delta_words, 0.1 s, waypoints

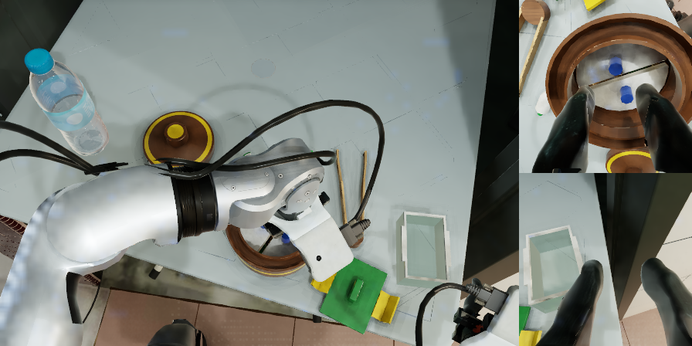R 282 572 112, 41 47 78, 89 0 -46, 25. L 39 566 202, 5 100 6, -84 7 -53, 29. Camera 681, 0 90 44, 100 0 0

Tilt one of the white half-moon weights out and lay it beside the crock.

R right 0 tipaway 0 open 1 L left 2 down 27 away 2 tipaway 0 close 1
